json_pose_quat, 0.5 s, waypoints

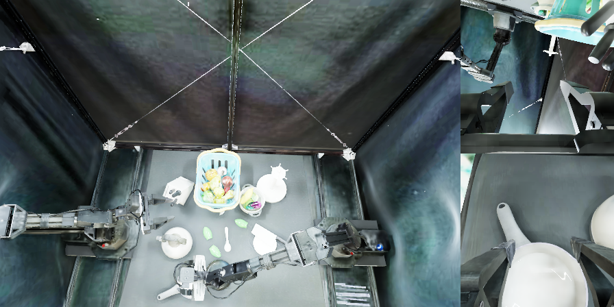R -163 171 66, -4 80 -59, 100 4 -1, 62. L 62 217 226, 24 -97 -10, 95 25 -19, 62. Camera -211 8 1243, 45 -1 -89, 3 -100 3
{"right": {"position": [-0.163, 0.171, 0.066], "rotation": [0.328, -0.622, -0.641, -0.308], "gripper": 0.062}, "left": {"position": [0.062, 0.217, 0.226], "rotation": [0.488, 0.399, 0.624, -0.463], "gripper": 0.062}}

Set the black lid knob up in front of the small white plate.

{"right": {"position": [-0.161, 0.142, 0.095], "rotation": [0.291, -0.622, -0.655, -0.314]}}
